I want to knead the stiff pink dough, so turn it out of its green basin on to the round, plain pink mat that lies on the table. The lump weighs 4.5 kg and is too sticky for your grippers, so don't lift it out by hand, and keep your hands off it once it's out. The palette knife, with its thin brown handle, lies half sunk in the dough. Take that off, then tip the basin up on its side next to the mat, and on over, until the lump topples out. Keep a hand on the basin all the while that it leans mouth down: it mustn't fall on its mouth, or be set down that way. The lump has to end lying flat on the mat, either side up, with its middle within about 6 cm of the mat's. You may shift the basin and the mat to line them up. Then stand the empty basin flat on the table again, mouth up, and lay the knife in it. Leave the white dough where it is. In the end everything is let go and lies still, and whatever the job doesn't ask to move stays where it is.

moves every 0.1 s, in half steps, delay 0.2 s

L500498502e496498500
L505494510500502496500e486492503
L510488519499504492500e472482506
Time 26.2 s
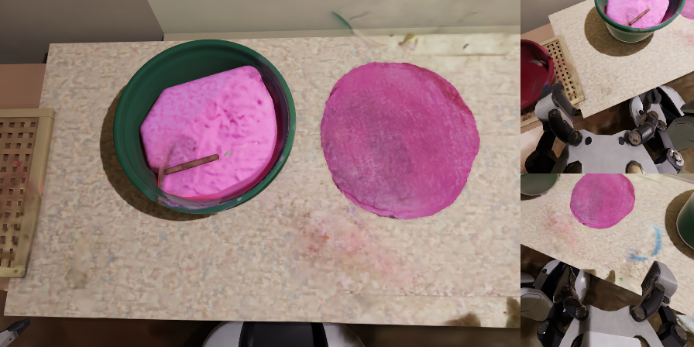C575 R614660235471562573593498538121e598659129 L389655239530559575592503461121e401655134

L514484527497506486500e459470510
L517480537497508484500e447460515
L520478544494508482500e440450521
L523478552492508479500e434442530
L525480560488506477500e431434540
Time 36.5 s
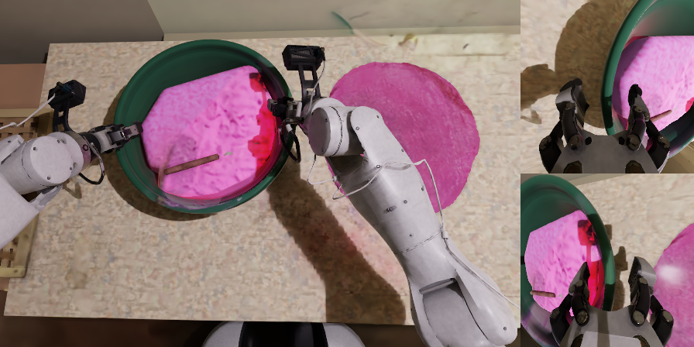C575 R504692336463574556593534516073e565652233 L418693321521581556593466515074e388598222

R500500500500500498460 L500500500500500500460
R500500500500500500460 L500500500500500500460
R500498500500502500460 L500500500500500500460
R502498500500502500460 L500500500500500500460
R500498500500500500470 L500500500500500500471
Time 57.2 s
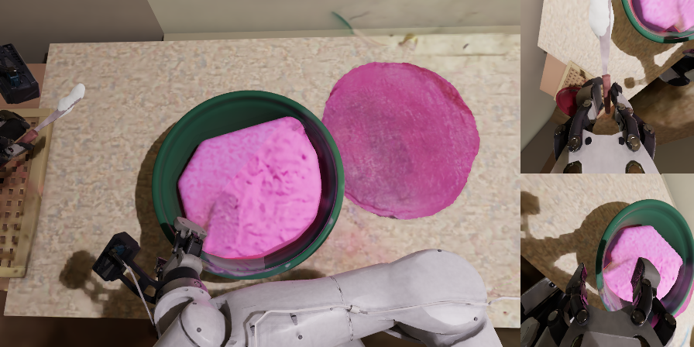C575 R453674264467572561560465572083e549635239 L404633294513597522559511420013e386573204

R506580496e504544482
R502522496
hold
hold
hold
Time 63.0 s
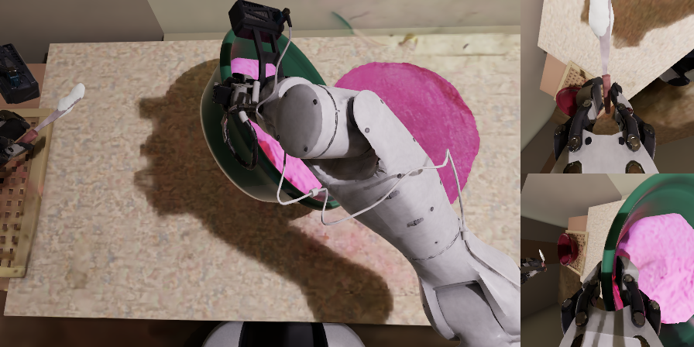C575 R479639319441562552579559519021e565638239 L404633294513597522559511420013e386573204

R540502523499514510490
R540504521499512508490
R542506520497512508490
R534508517499510506490
R533506513498508504490
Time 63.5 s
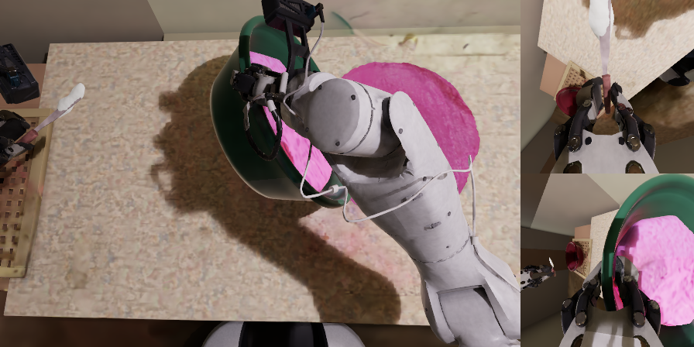C575 R486637322440557556574566513020e566643238 L404633294513597522559511420013e386573204

R535506513497508506490
R539502515497508508490
R539502515497508508490
R543500514499510508490e503520490
R550496520499512508490e503520490
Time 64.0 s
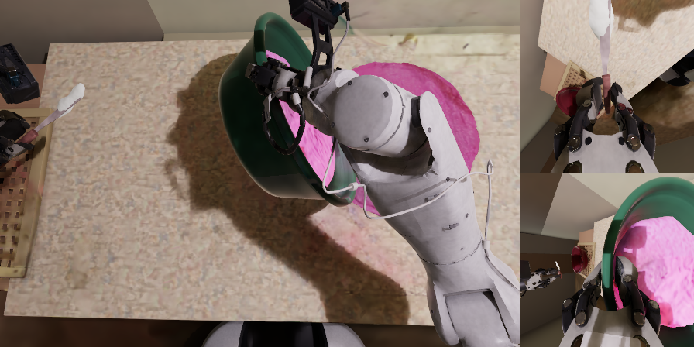C575 R491636323438553558570571510019e568646236 L404633294513597522559511420013e386573204

R554496525497512510490
R550500524497512508490
R552500520497510506490
R554500517497510508490
R558500519497510508490
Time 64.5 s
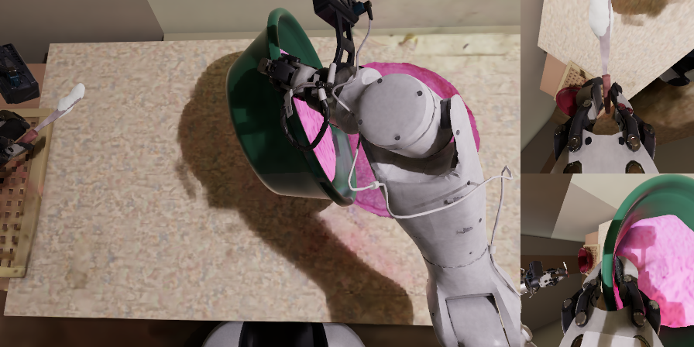C575 R496633324435549559564576508019e569649234 L404633294513597522559511420013e386573204

R558500519497508508490
R558502517497508508490e507514491
R558502517497510508490e503516490
R554504519497510508490
R550506518497508506490
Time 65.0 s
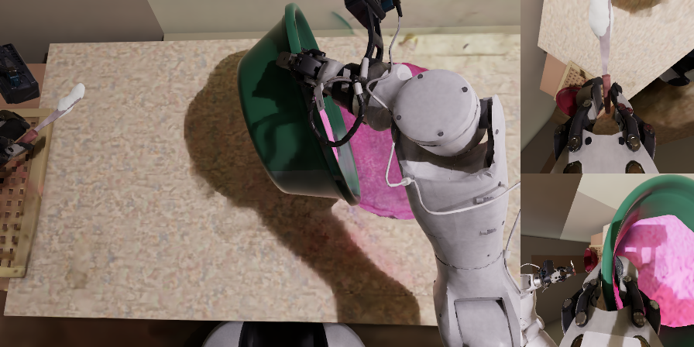C575 R504630324432544559558581507019e571651233 L404633294513597522559511420013e386573204

R552506516497508506490
R556506517497508508490
R558508517497508508490
R556508517497508508490
R556510517497508508490
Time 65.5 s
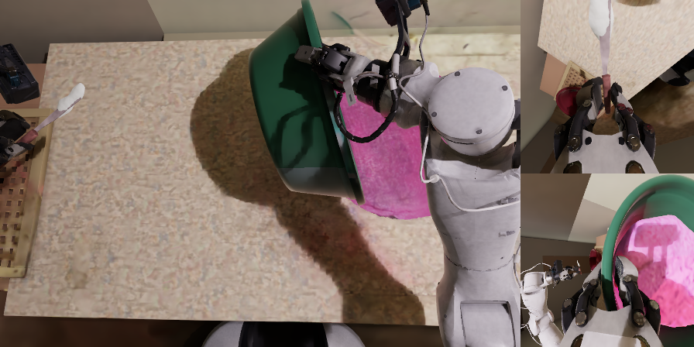C575 R510628325429538559551585507018e573653231 L404633294513597522559511420013e386573204

R556510517495508508490
R556510517495508506490
R552512516495508506490
R550514516497506506490
R552514516497506506490
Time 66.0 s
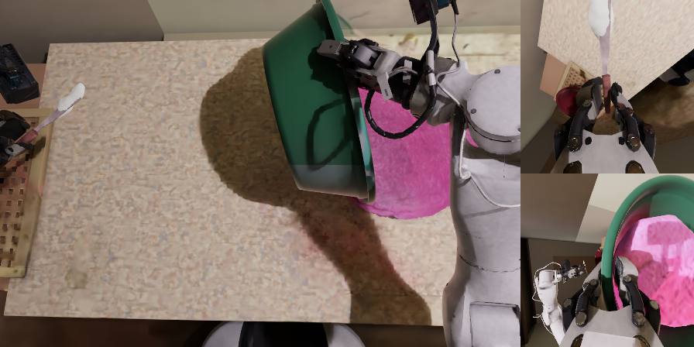C575 R518626326426533559544589506018e575654230 L404633294513597522559511420013e386573204

R554514515495508508490
R554516515495508508490
R554516515495508508490
R551518514497506506490
R549518514497506506490
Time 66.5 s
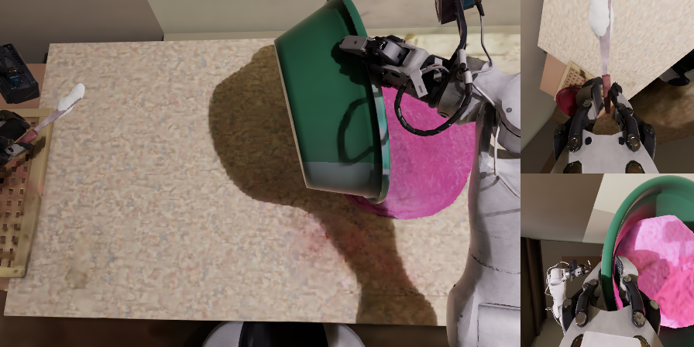C575 R525625326423527558537593506018e577655229 L404633294513597522559511420013e386573204

R545518514495506506490
R545520514495506506490
R545520512495506506490e523502490
R543522512495506506490e525502490
R537522513496506504490
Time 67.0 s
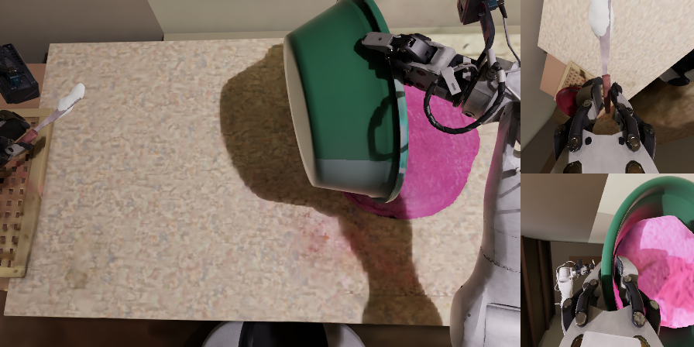C575 R532624327422521558530595505018e579656228 L404633294513597522559511420013e386573204

R533522513496506502490
R533522511494506503490
R531522511494506503490
R529522510494504503490
R525522508496504502490
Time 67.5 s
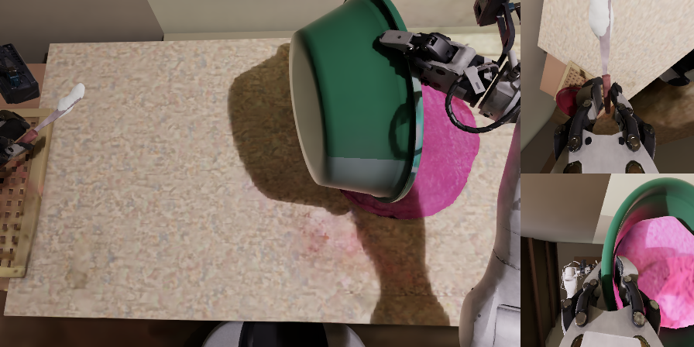C575 R538624327421517559525597505018e582656226 L404633294513597522559511420013e386573204

R523522508496504502490
R521522508496504502490e515500493
R519522508494504503490e517500492
R517522509494504501490
R515522509
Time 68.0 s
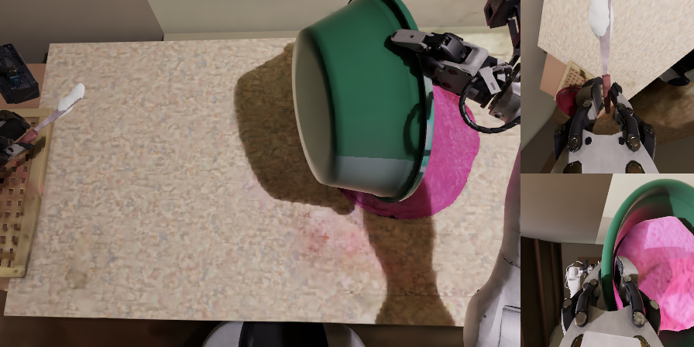C575 R542624327421514559521598505018e584656226 L404633294513597522559511420013e386573204

R515522509
R515520509496502500490
R513520507
R511520507
R513520507496502500490
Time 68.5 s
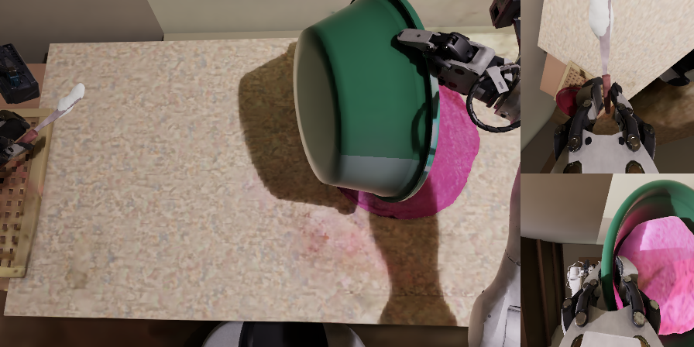C575 R544625328421514559520598504018e586656225 L404633294513597522559511420013e386573204

R515520507494504503490
R515520507494504503490
R513520507e513500493
R511520507e515500493
R508522505
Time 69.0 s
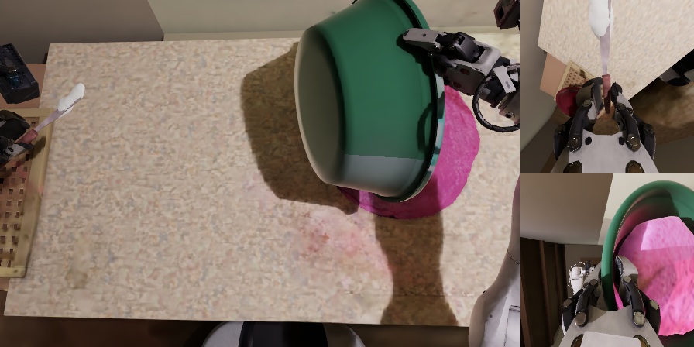C575 R546625328421512559518598504018e586656225 L404633294513597522559511420013e386573204

R506520505
R504520506
R504520506
R504520506
R504520506
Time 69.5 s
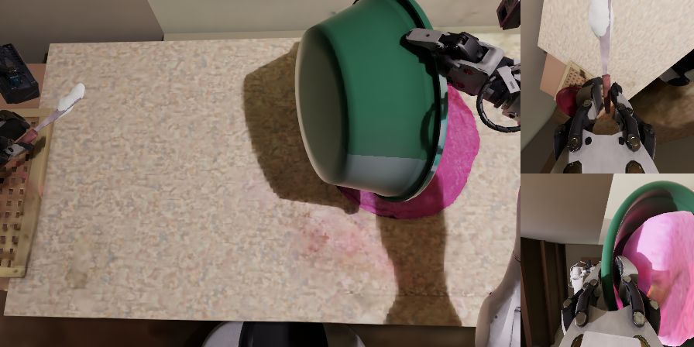C575 R547625328420512559517598504018e588656224 L404633294513597522559511420013e386573204

R505520508
R503520506
R503522508
R500500500500500500490
R500500500
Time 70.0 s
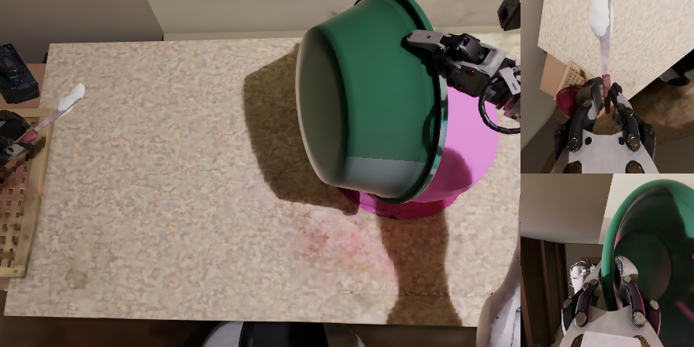C575 R547625327420512559517598504018e588656224 L404633294513597522559511420013e386573204

hold
R500502504
hold
hold
hold
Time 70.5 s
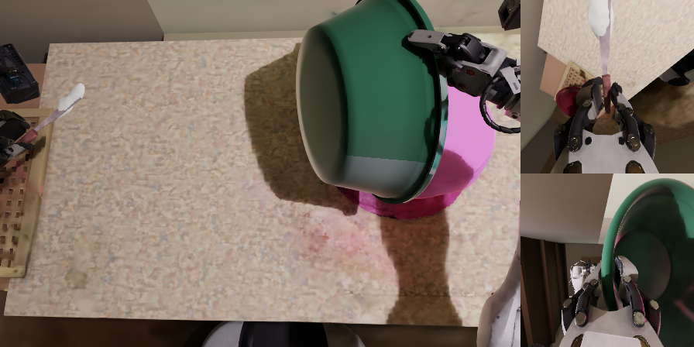C575 R547625327420512559517598504018e588655224 L404633294513597522559511420013e386573204

R488500501500502496490
R476500502499502492490
R474500502501502492490
R474500502501502492490
R472500500501502492490
R468500501501500490490
R468502503501500490490
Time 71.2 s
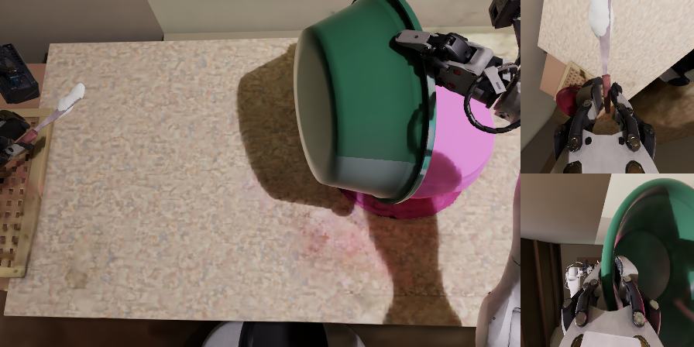C575 R542624327421516559523597503018e587655225 L404633294513597522559511420013e386573204

R468502503501502490490
R468502503501502490490
R468502501501502490490
R470502501501502490490
R470502503499502490490
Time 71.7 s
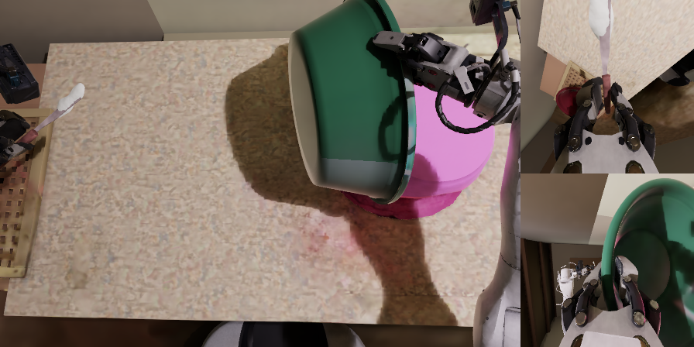C575 R535624327423523560531595504018e586654226 L404633294513597522559511420013e386573204

R470504503499502490490
R470504501501500490490
R470506501501500490490
R468506501501500490490
R468506501501502490490
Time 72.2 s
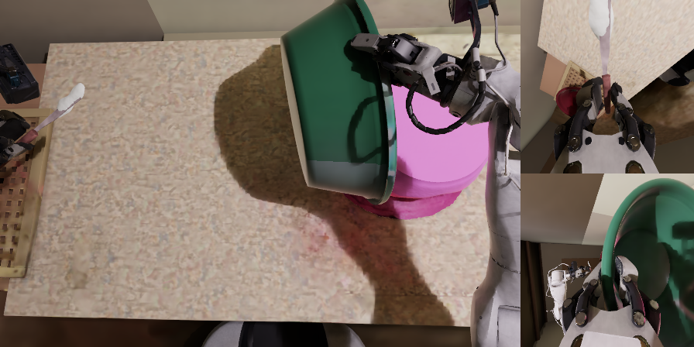C575 R528625326426529560539592504018e584653228 L404633294513597522559511420013e386573204

R468506501501502490490
R470506501501500490490
R470506501499500490490
R470508503499502490490
R470508501501500490490
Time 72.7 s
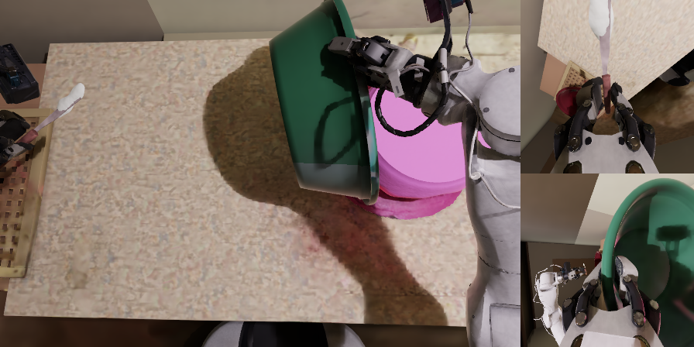C575 R520626326428535560547588504018e582651230 L404633294513597522559511420013e386573204

R470510499501500490490
R470510501501502490490
R470510501501502490490
R472510500499500490490
R472510500499500490490
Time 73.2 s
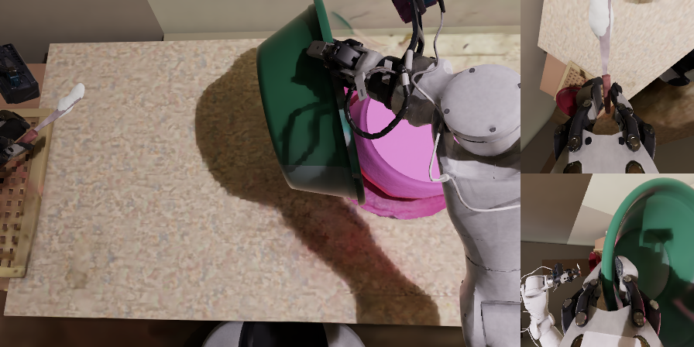C575 R513627326432541561554584504018e579649232 L404633294513597522559511420013e386573204

R472510502499500492490
R470510501501500494490
R470510501501500494490
R470510501499502492490
R472508500499502492490
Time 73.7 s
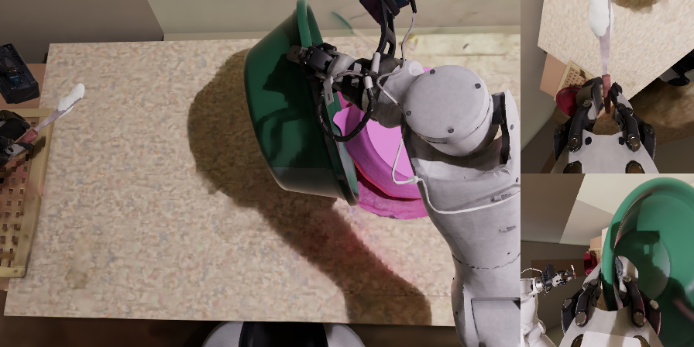C575 R506629325435545561560580504018e576648234 L404633294513597522559511420013e386573204

R472508500501500492490
R472506500501500492490e470500505
R472506500501500494490e468500505
R472504500502500496490
R470502501501500494490
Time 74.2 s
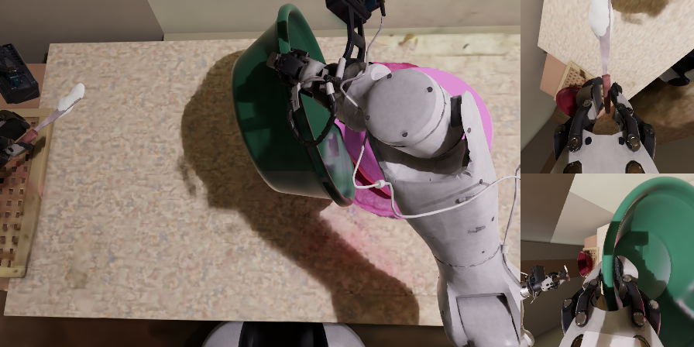C575 R499632325439550561566575504018e571647235 L404633294513597522559511420013e386573204

R468502499501500494490
R468500499502500496490
R466498499502500496490
R464496497501498494490
R461494493e464496503
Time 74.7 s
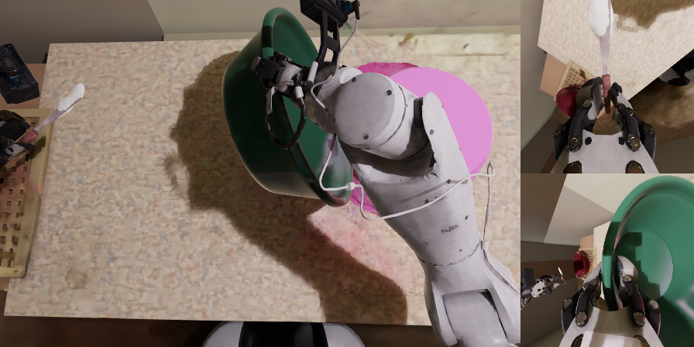C575 R493635325443554562570571503018e567646236 L404633294513597522559511420013e386573204

R459494491502498496490e460498501
R455492490502496496490
R455492492502496496490
R468492501503500494490
R468490499503500494490
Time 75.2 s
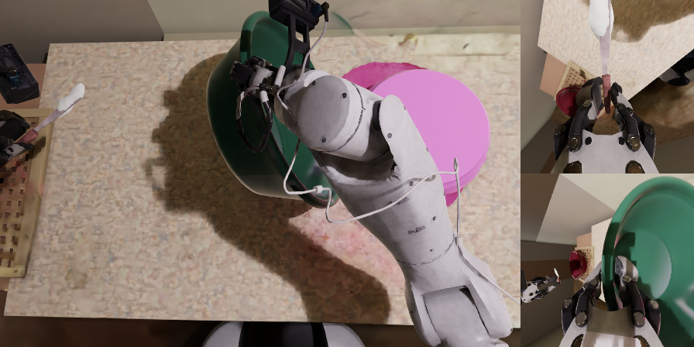C575 R485636324445557561574567504018e560644237 L404633294513597522559511420013e386573204

R466490497501500494490
R468490499501500494490e462490501
R472490498e462494499
R472490496502498498490
R476494498
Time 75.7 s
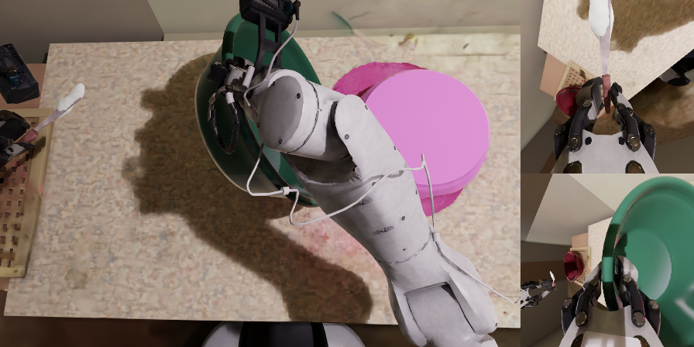C575 R478636324449560562578562504018e554641238 L404633294513597522559511420013e386573204

R484490497
R484490497502500498490
R484490499
R480490498502498498490e472496496
R484490499502500496490e471498494
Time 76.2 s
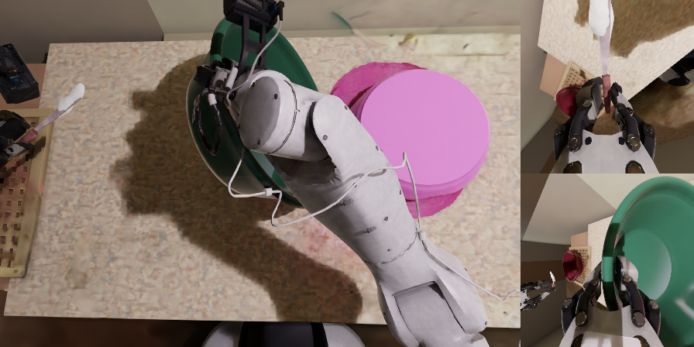C575 R474636324450561562579561504018e550640238 L404633294513597522559511420013e386573204

R484492497
R484492497
R488490501502500500490
R488490501
R490490501504500498490
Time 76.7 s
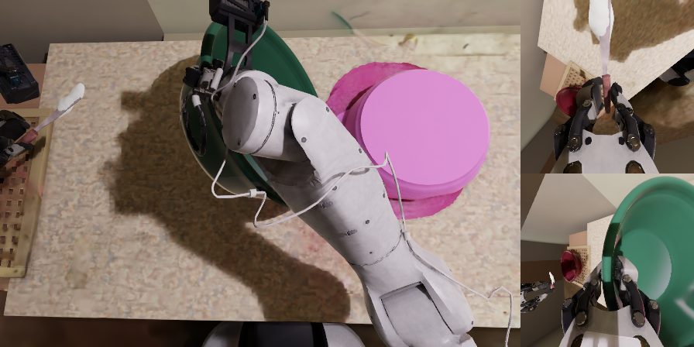C575 R471636324452562562581558504018e545639238 L404633294513597522559511420013e386573204

R488492499
R488490499
R488490499
R490490499502500498490
R490492499
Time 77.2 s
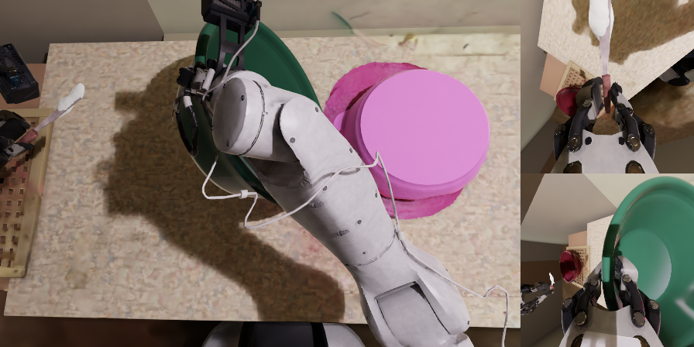C575 R469636324453563562582557504018e544638238 L404633294513597522559511420013e386573204

R488492499e480498496
R488492499e479498494
R486492497500498500490
R490494497
R494490499
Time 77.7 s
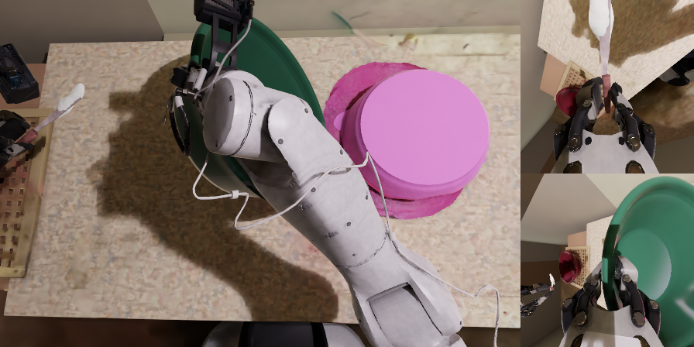C575 R467636324454563562583556504018e541637237 L404633294513597522559511420013e386573204

R494492499
R494492499
R496492498
R496490498
R498492500
R498494500
hold
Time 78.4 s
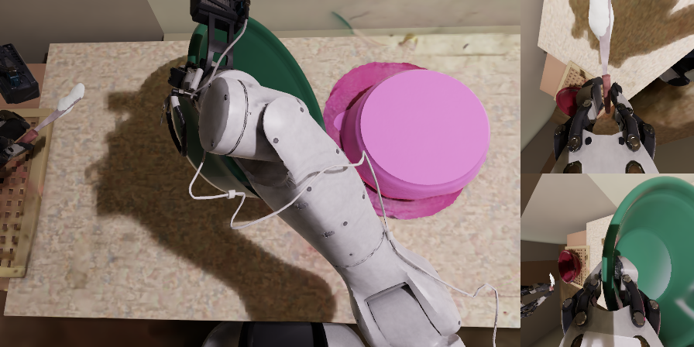C575 R466636324454564562583556505018e540636237 L404633294513597522559511420013e386573204

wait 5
R498502496504498496490e502502500
R491510487513490487490e508512499
R479528470524478474490e516524497
R467552447531466461490e524536494
R457576421536456451490e529542489
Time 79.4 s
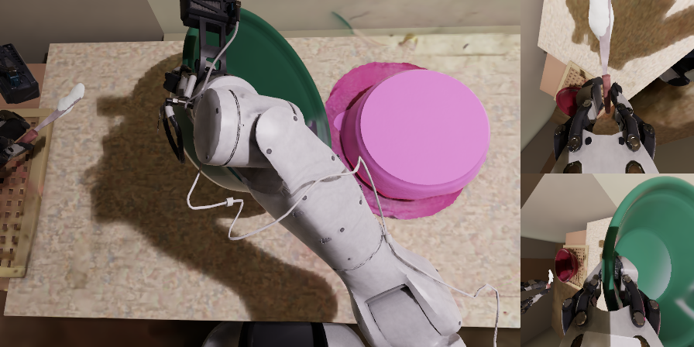C575 R464636322454561564586550514018e541638237 L404633294513597522559511420013e386573204

R449602394535446445490e535548487
R446628366533440441490e537552483
R454646343529436441490e538552479
R467654328523434446490e540552476
R483648327518438452490e538546477
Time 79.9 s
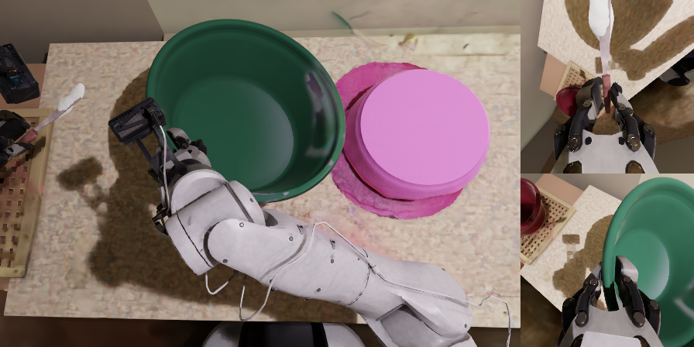C575 R453657297453562563579498562018e549648234 L404633294513597522559511420013e386573204

R496630340513444461490e532538477
R505604367505456469490e525530482
R509566415502476482490e515518487
R507532463499492492490e507508493
R507518489
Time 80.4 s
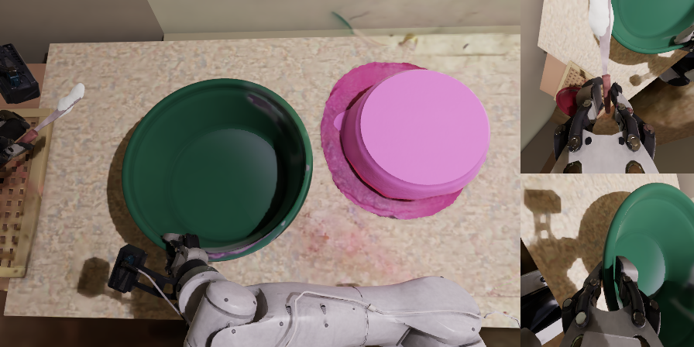C575 R449685261448570549536466587018e556657229 L404633294513597522559511420013e386573204

R506514496
R506514496
R506514496
R506514496
R506512496
R504510498
R502506500
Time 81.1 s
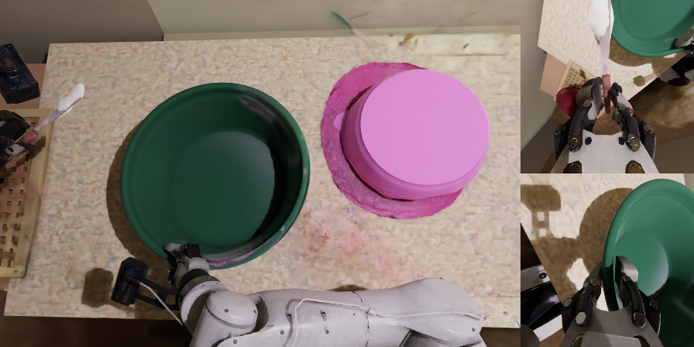C575 R449687259448571548533465588018e557658229 L404633294513597522559511420013e386573204

hold
hold
R502500502500500500540
R502498502500500500540
R500492502500500500540
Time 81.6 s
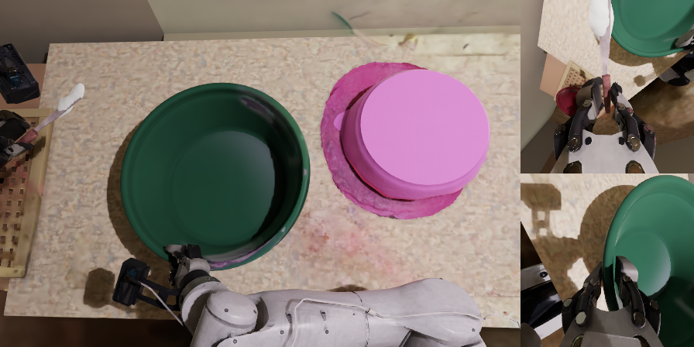C575 R450688258449572547533466588021e557658229 L404633294513597522559511420013e386573204

R498488502500500500540
R496462504502500502540e498472520
R496440504502500502540e496458528
R509406507504498504534
R521386506504498504520
